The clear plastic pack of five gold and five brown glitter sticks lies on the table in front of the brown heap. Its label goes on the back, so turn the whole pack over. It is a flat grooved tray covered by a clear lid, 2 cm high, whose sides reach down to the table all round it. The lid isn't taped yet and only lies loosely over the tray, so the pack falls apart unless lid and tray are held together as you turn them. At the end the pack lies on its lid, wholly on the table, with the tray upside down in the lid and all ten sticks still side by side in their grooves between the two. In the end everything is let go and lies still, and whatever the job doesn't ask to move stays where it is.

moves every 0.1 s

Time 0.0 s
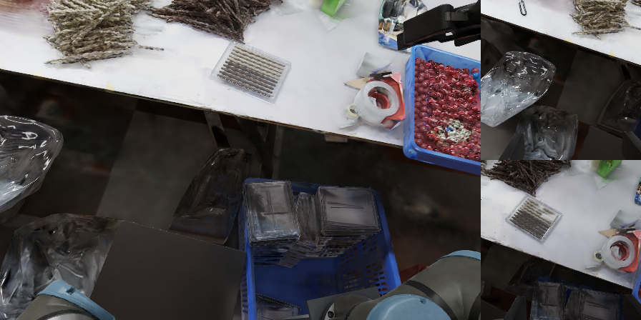C562 R575583347489587548598501520088 L396587312494589546598496520088

R499501501500500500482 L502502501500500501465
R499502502500500500482 L504503502501501501465
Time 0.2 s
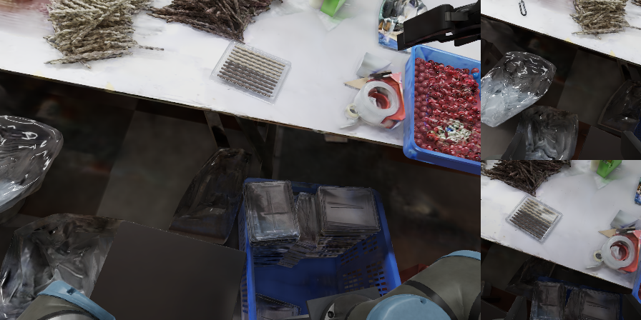C562 R575583347489587548598501520080 L397587313494589546598496520077

R496508508499502500483 L514511506503504505467
R493514513498503500500 L522518510505506508484
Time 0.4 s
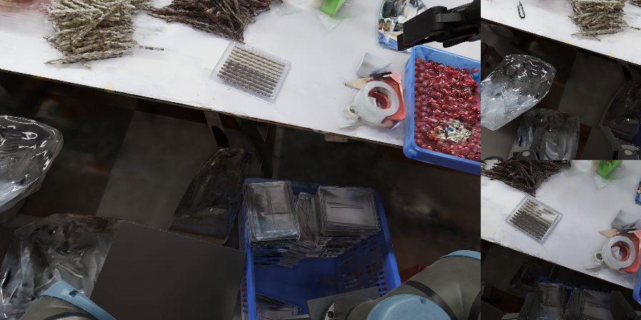C562 R574584348489587548598501519070 L399589314492588548598499518053

R488525523497505500500 L538532516508510514500
R484531529496506500500 L547538520510512517500
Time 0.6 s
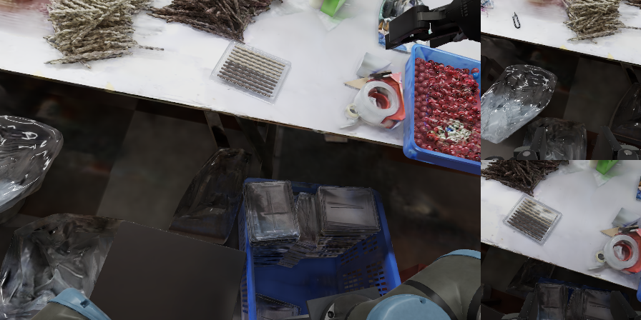C562 R573587351490588547598502517070 L403593316489585551599505514052

R480539536495508500500 L556545523512515520500
R478541538495508500500 L558546524512516521500
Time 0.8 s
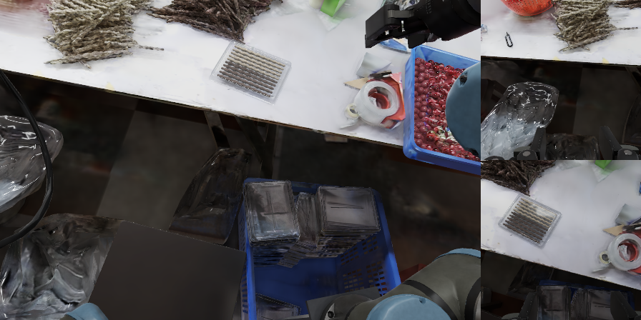C562 R568596359493589544599502511070 L416603321482578560598520503052

R477544540495508500500 L559548524512516521500
R477544541495508500500 L559548525512516521500
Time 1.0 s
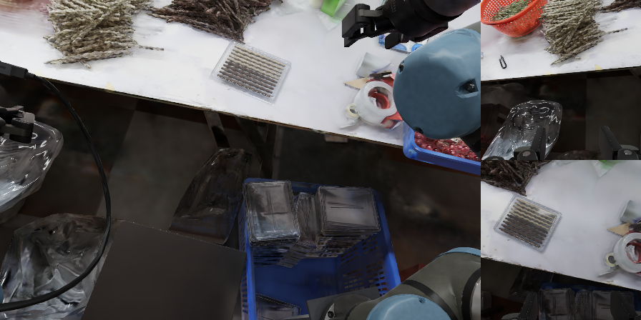C562 R564604366495591542600503506070 L427612326479570568594533495052

R477544541495509501500 L559548525512515520500
R477544541495509501500 L559548524512516521500
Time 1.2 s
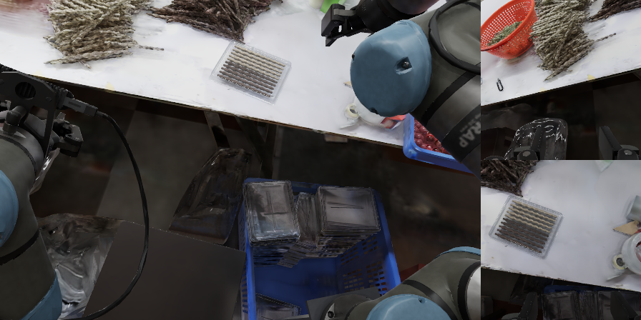C562 R560612374497592539600503500070 L437620331477562575588546489052

R477543541495509501500 L560548524512515521500
R477543542495509500500 L560549524512516521500
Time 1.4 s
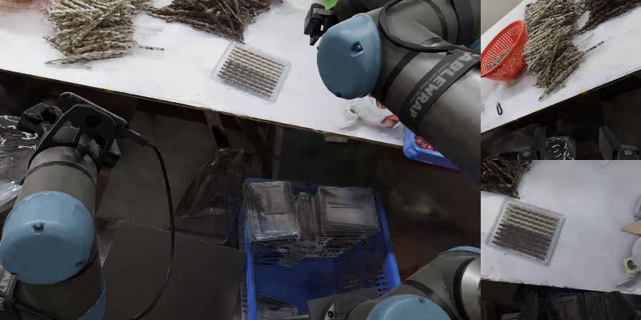C562 R555620381499593536600503494070 L448629336477552582580559485052

R477543542495509500500 L560550524512516521500
R477543541495509500500 L559549524512516521500
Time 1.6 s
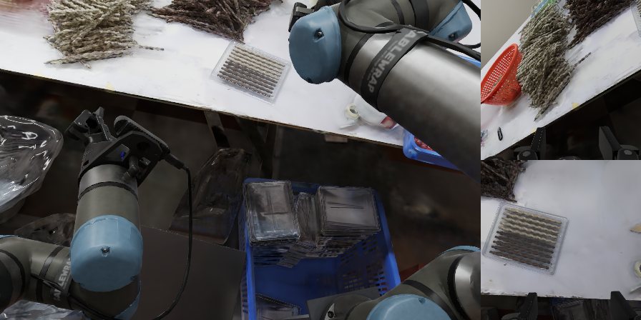C562 R551628389501594533599503489070 L459637340479543588569570482052

R477544541495508500500 L560548525512515522500
R477543541495508501500 L560548525512515521500
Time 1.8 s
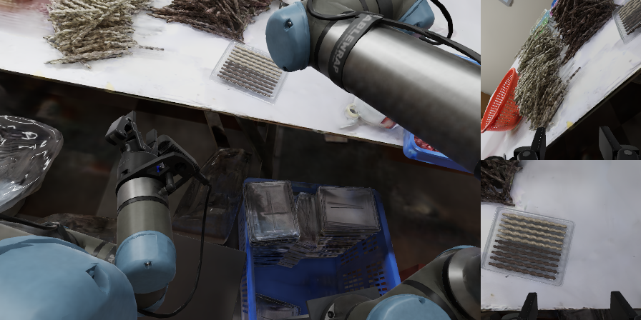C562 R548634394502595531599503484070 L467644344482535592560578482052

R477544541495508501500 L560549524512516521500
R477543541495509501500 L559548524512516521500
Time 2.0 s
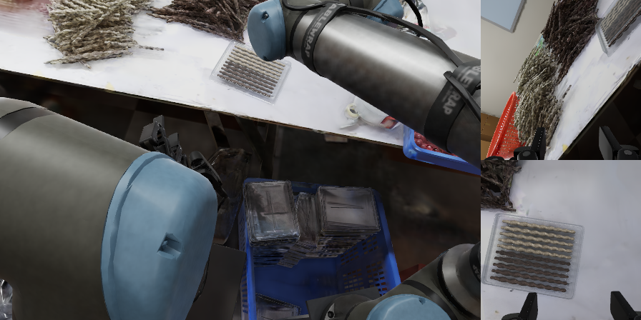C562 R544642401503596527598503480070 L478653348487526596548586483052

R477544541495509500500 L560548524513516522500
R477543541495509500500 L561548524513516522500
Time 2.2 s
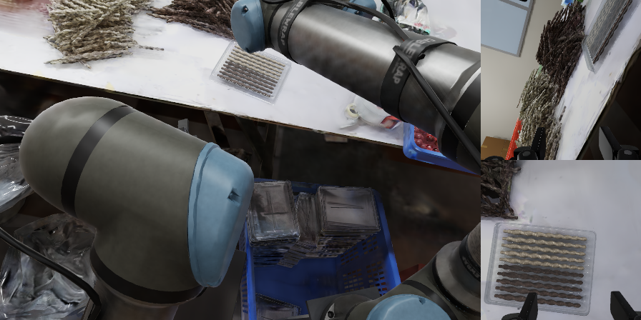C562 R538651411505597523596502473070 L491663354496515599530595487052

R479541538495508500500 L559547523512515521500
R481537535495508500500 L557545522511514520500
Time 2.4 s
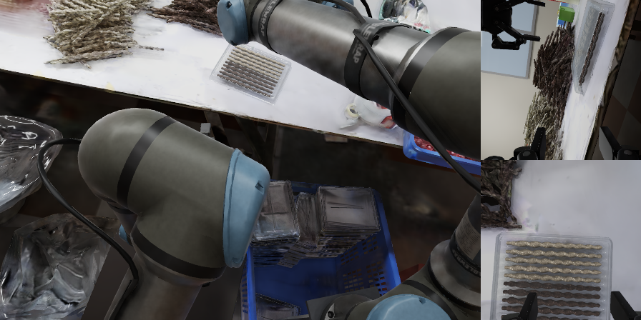C562 R535657416506598521595501469070 L499670357502509600519598491052

R486529527496506500500 L546537518509512516500
R489522520497505500500 L537530514508510513500
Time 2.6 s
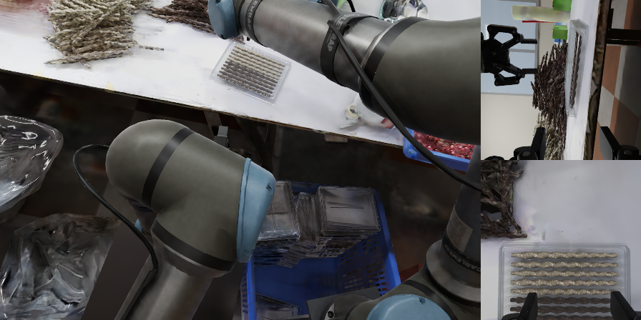C562 R532663422507598518593500464070 L509677361509503600507600496052

R494513511 L521517508504506507500
R497508506 L512510505502503504500
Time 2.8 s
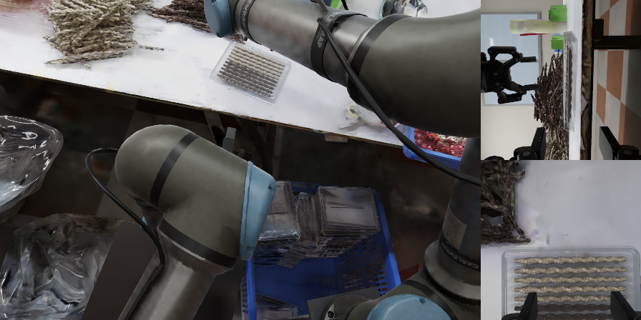C562 R530666424507598516593500463070 L514681363514501599501600499052

R500503502 L504503501
L502502501
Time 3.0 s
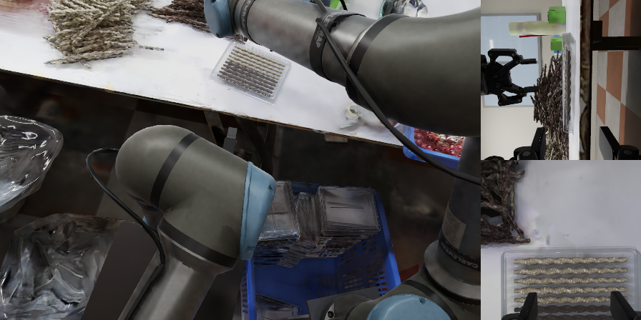C562 R530666425507598516593500462070 L514682364514501599500600499052

hold
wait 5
R502502505 L501500501
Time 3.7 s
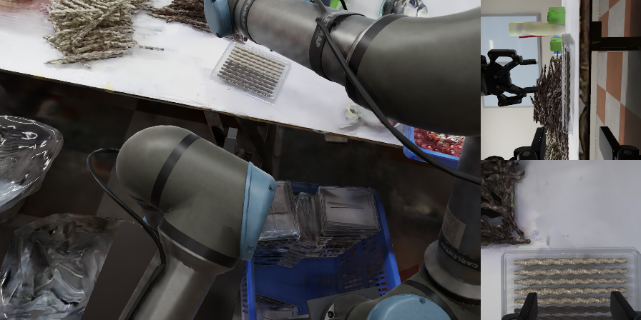C562 R530667425507598516593500462070 L515682364514501599500600499052

R504504510
R511513526 L501500504
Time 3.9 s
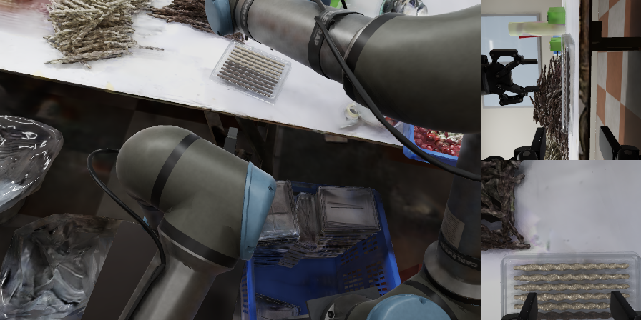C562 R531668427507598516593500462070 L515682364514501599500600499052

R516521538 L501500507
R517532538 L503500513
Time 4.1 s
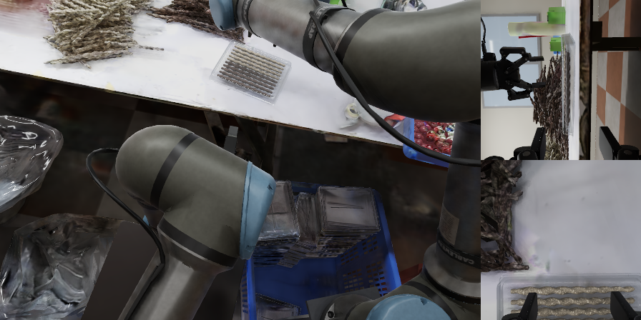C562 R534672435507598516593500462070 L515682365515501599500600499052

R513537529 L504501516
R506536514 L505501520
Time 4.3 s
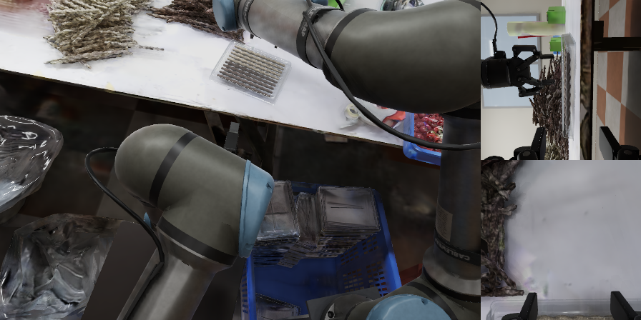C562 R536679439507598516593500462070 L516682368515501599500600499052

R503531507 L505501521
R500519500 L505500521
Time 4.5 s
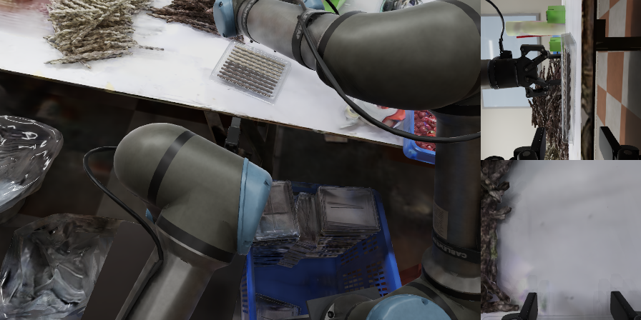C562 R536684440507598516593500462070 L517682372515501599500600499052

R500512498 L505501519
R498504494 L503501515
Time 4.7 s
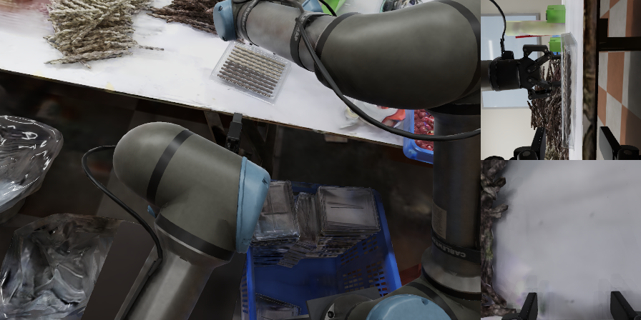C562 R536685440507598516593500462070 L518682376515501599500600499052

R496502489 L502501512
R490500481500498500500 L501500507
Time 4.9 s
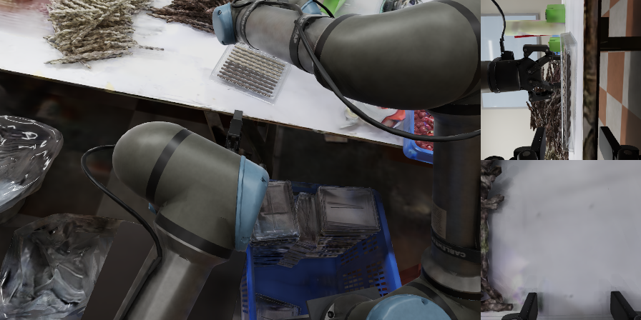C562 R536686438507598516593499463070 L518683378515501599500600499052

R486497476500496501500 L501500504
R481498469500492500500
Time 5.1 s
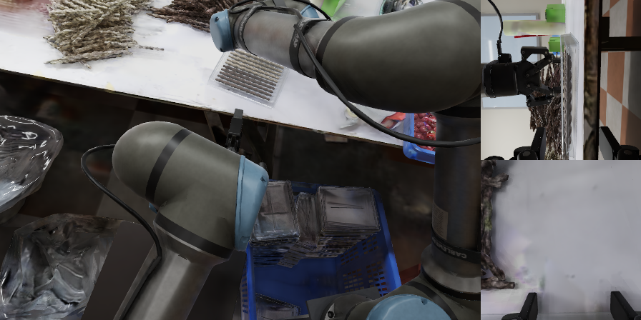C562 R534686435506598516593500464070 L518683378515501599500600499052

R479497466500489500500
R478498463500487500500
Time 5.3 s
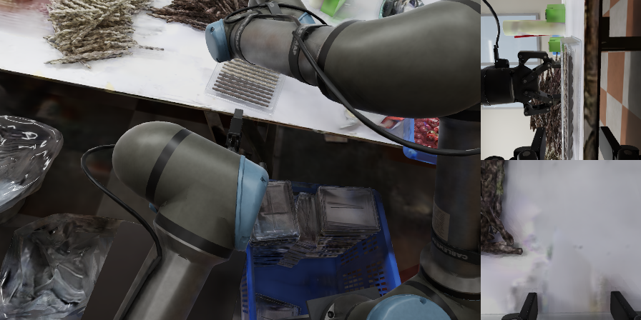C562 R529686427505599516596500472070 L518683378515501599500600499052

R479497463500488500500
R482498463500490500500
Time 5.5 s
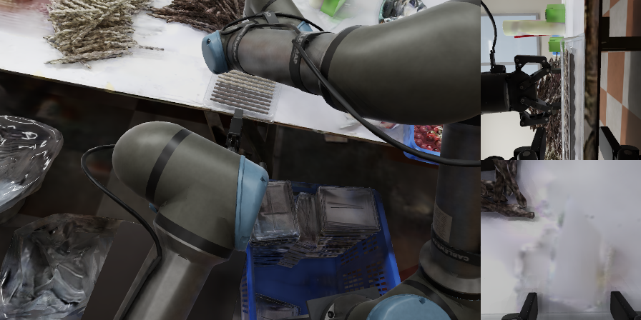C562 R526686420504599516598500480070 L518683378515501599500600499052

R485498465501491500500
R491498472501495500500
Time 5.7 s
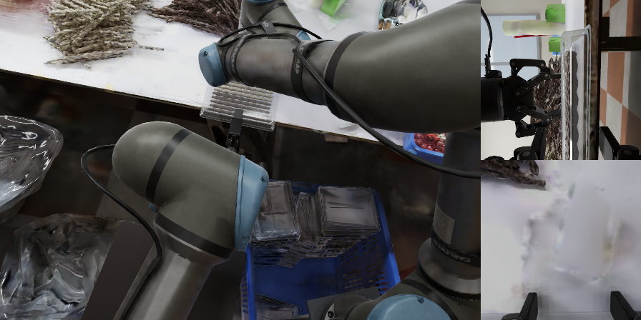C562 R524686414503599517599500485070 L518683378514501599500600499052

R494498478
R497498487
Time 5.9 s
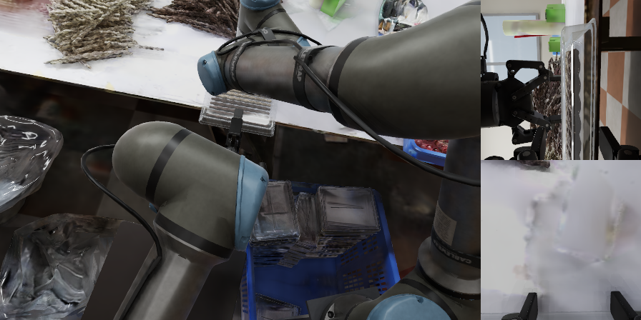C562 R523686410503598517599500485070 L518683378514501599500600499052

R498498493
R499498498
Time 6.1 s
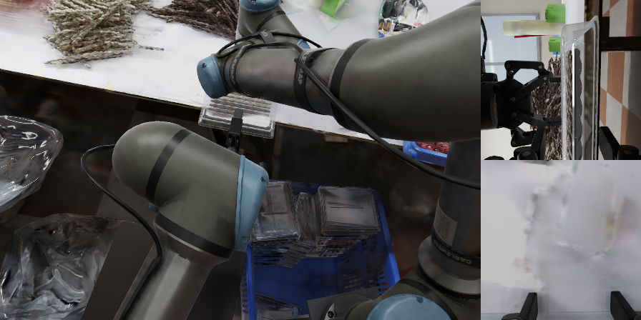C562 R523686409503598517599500485070 L518683378514501599500600499052

R500498499
hold
R500498500
R500498500
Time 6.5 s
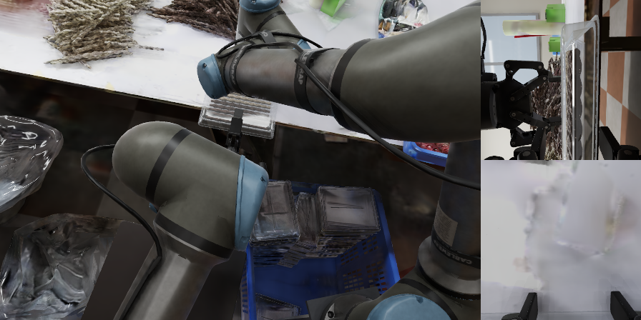C562 R523686409503598517599500485070 L518683378514501599500600499052

hold
hold
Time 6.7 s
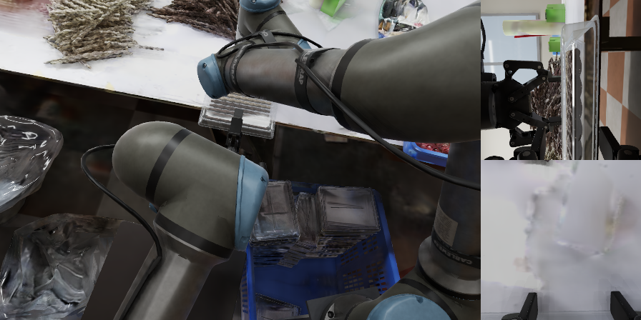C562 R523686409503598517599500485070 L518683378514501599500600499052

hold
hold
R500495500 L500500500500500500460
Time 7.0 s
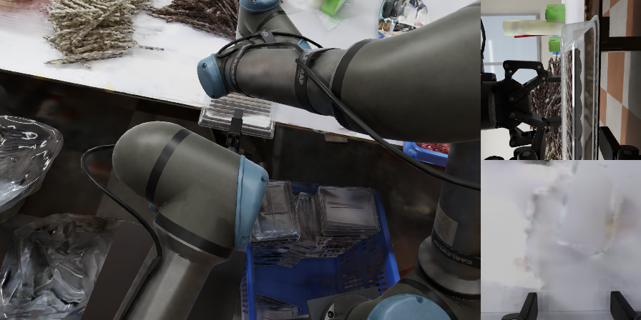C562 R523686409503598517599500485070 L518683378514501599500600499051

R500490501 L500500500500500500460
R505474503 L500500500500500500460
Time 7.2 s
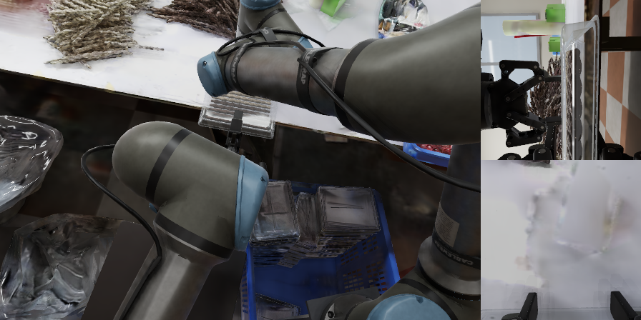C562 R523684409503598517599500485070 L518683378514501599500600499033

R510461504 L500500500500500500467
R532452499 L500500500501500500481
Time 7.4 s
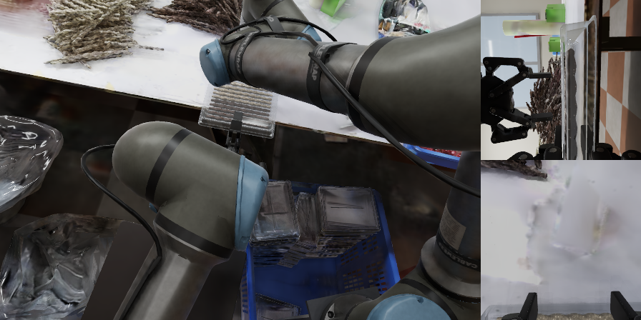C562 R524678410503598517599499485070 L518683378514501599500600499019

R550454494 L500500500500500500481
R569458488 L500498500500500500481
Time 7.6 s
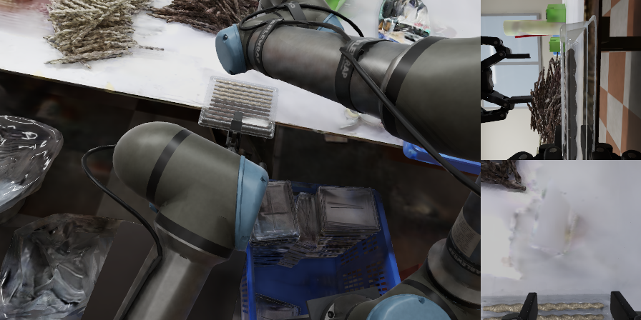C562 R535667408503598518599500485070 L518683378514500599500600500019

R575461485 L500497500
R579462483 L500491500
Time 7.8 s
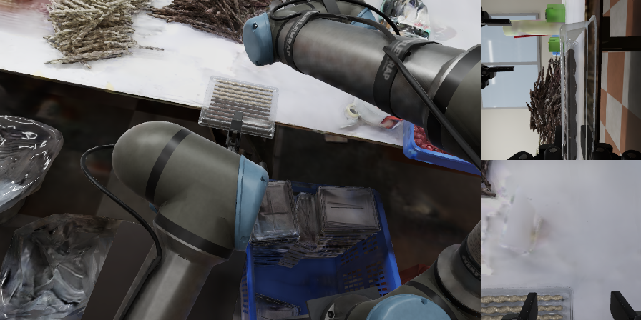C562 R549660406503598518599500485070 L518682378514501599500600499019

R579462483 L500486500
R573465484 L500483500
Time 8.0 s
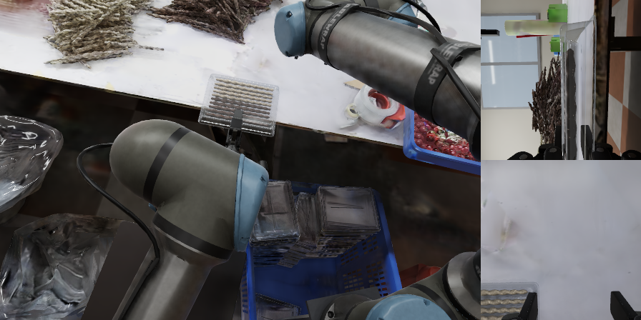C562 R563653403503598518599500485070 L518680378514501599500600499019

R567468485 L500483500
R544479490 L500487500
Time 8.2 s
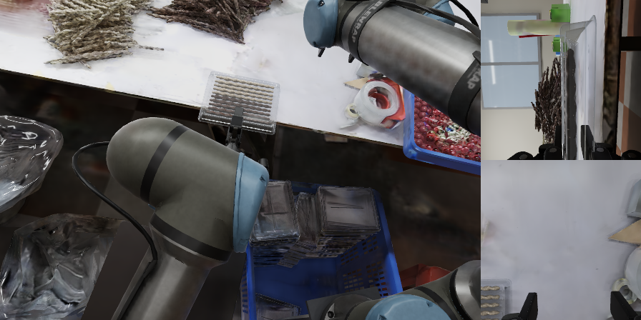C562 R575648401503598518599500485070 L518677378514501599500600499019

R526488495 L500491500
R508496499 L500497500
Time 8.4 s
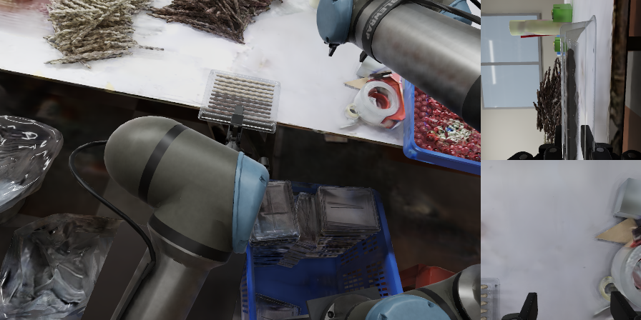C562 R579646400503598517599500485070 L518676378514501599500600499019

R504498500 L500498500
hold
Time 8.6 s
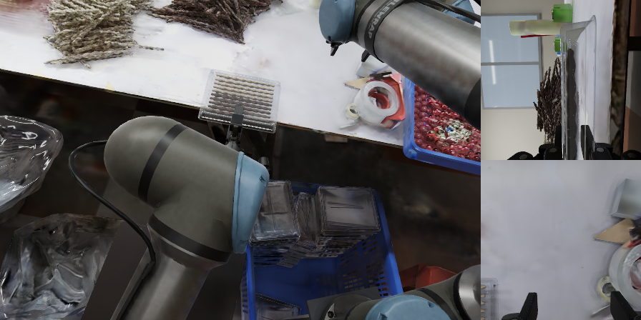C562 R579646400503598517599500485070 L518676378514501599500600499019

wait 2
L500497500500500499490
L500495500500500498490
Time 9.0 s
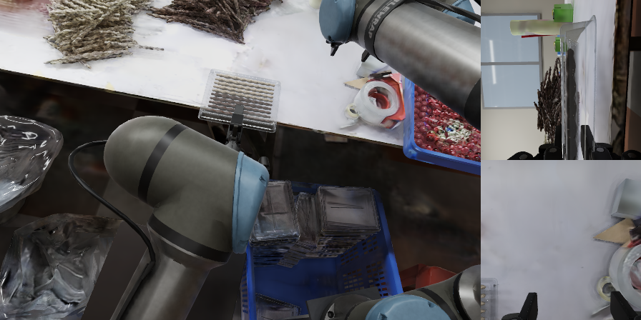C562 R579646400503598517599500485070 L518676378514501599500600499019

L500487500499500491490
L500479500498500485490
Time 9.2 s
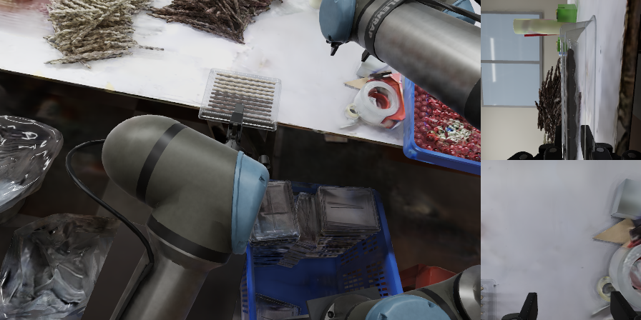C562 R579646400503598517599500485070 L518673378515500599506600499019

L500467500496500472490
L500460500494500464490
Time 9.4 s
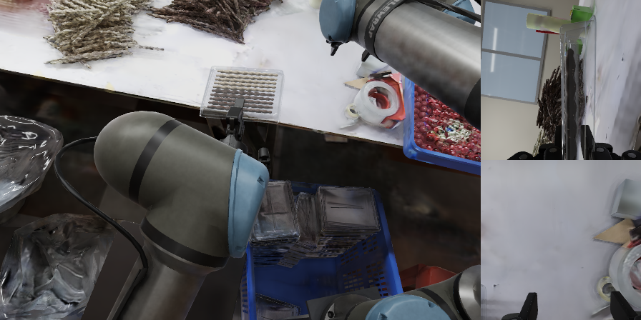C562 R579646400503598518599500485070 L518667378515500599524597496019

L500458500492500452490
L500460500491500447490
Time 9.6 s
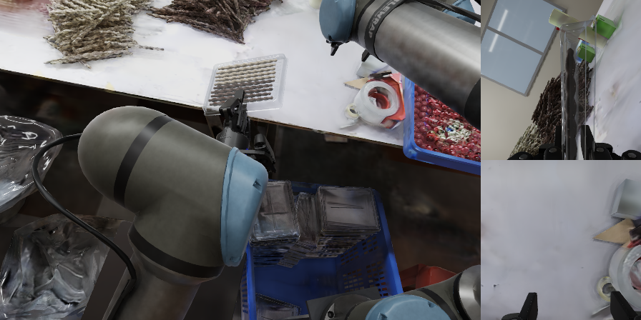C562 R579646400503598518599500485070 L518659378515500599552585492019

L500471500491500441490
L500479499490500441490
